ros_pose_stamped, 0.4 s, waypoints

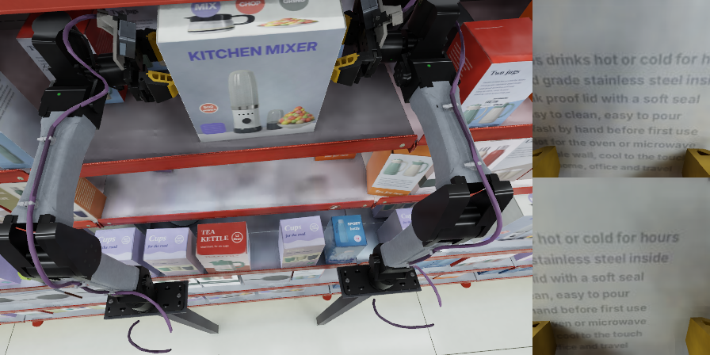R 326 -151 479, 4 100 1, 98 -4 20, 68. L 320 122 475, 4 -100 0, -98 -4 -21, 66. Camera -155 -6 840, 51 -3 -86, -8 -100 -2
right_pose: {position: {x: 0.3257, y: -0.1510, z: 0.4793}, orientation: {x: -0.456, y: -0.538, z: -0.559, w: 0.436}}
right_gripper: {position: 0.0683}
left_pose: {position: {x: 0.3196, y: 0.1223, z: 0.4751}, orientation: {x: 0.455, y: -0.539, z: 0.559, w: 0.436}}
left_gripper: {position: 0.0655}

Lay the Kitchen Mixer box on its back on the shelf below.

right_pose: {position: {x: 0.2570, y: -0.1193, z: 0.4850}, orientation: {x: -0.336, y: -0.616, z: -0.606, w: 0.374}}
right_gripper: {position: 0.0679}
left_pose: {position: {x: 0.2557, y: 0.1120, z: 0.4767}, orientation: {x: 0.339, y: -0.617, z: 0.606, w: 0.371}}
left_gripper: {position: 0.0664}
